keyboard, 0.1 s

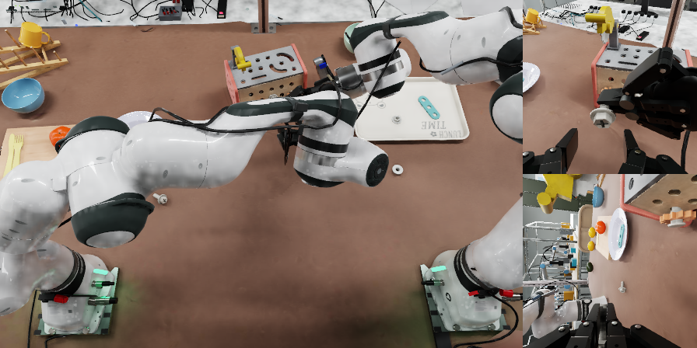R 32 836 611, -93 32 -18, 30 94 16, 10. L 57 831 553, -44 58 69, 85 3 52, 52. Camera 1049, -2 90 44, 100 2 0

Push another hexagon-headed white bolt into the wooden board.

R> x9 L> a1 f1 w1
